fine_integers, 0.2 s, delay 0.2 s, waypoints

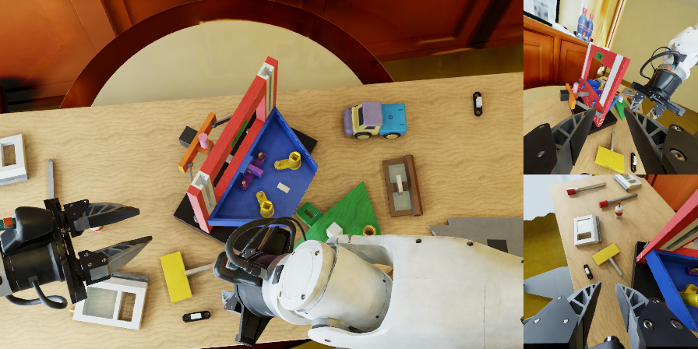R 239 32 144, 19 45 -87, 91 -42 -2, 23. L 314 151 213, 20 -95 -22, -90 -27 35, 43. Camera 110 14 1064, 29 -4 -96, -12 -99 0
23878,3247,14443,-23595,-14927,-6035,2333,31424,15053,21316,16809,-9132,9902,4338

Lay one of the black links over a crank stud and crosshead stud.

21313,6915,12269,-18822,-19613,-5281,2232,31404,15059,21300,16797,-9135,9915,4334
